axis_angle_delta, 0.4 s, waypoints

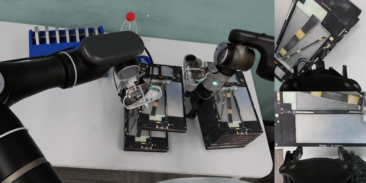R 411 -92 176, 1 18 -98, 100 -10 -1, 70. L 448 79 172, 16 -24 -96, -50 81 -29, 0. Camera -4 206 932, 52 -15 -84, -7 -99 13

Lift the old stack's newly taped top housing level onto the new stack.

right position: 0.2 -8.2 1.7; rotation: 0.83 -0.40 0.38 1.9
left position: -0.9 -10.0 1.8; rotation: -0.79 -0.60 0.07 6.7
